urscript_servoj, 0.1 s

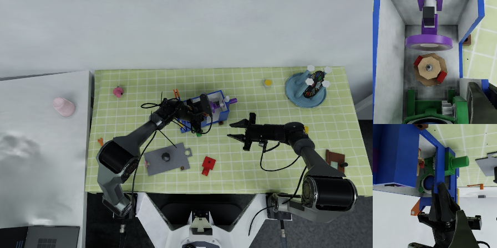R joints -2 86 -36 75 61 49, 262 -128 149, 23 83 -51, -97 24 -3, 33. L joints -35 109 -77 -28 40 56, 334 -19 99, 13 -47 -87, -96 -28 1, 6. Camera -4 -1 999, 33 5 -94, 0 -100 -6
servoj([-0.0394, 1.5053, -0.6298, 1.3087, 1.0593, 0.8497]) # right
rq_move(172) # right
servoj([-0.6087, 1.9015, -1.3471, -0.4959, 0.6990, 0.9728]) # left
rq_move(240) # left

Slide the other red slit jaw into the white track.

rq_move(171) # right
servoj([-0.5631, 1.9230, -1.3787, -0.5237, 0.7287, 1.0338]) # left
rq_move(255) # left
